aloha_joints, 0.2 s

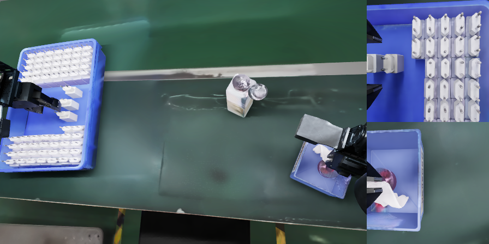R joints 45 -70 -12 -128 7 53 57, 244 -443 81, 1 0 -100, 91 -41 1, 9. L joints -50 66 -63 -89 -38 -63 -66, 378 352 134, -1 0 -100, -6 100 0, 57. Camera 160 -194 715, 28 20 -94, 5 -98 -19
[-0.876, 1.150, -1.103, -1.562, -0.665, -1.099, -1.148, 0.54, 0.783, -1.227, -0.205, -2.233, 0.130, 0.922, 1.001, 0.08]

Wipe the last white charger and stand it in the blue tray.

[-0.902, 1.168, -1.100, -1.583, -0.608, -1.105, -1.194, 0.54, 0.784, -1.216, -0.177, -2.228, 0.134, 0.916, 0.979, 0.00]
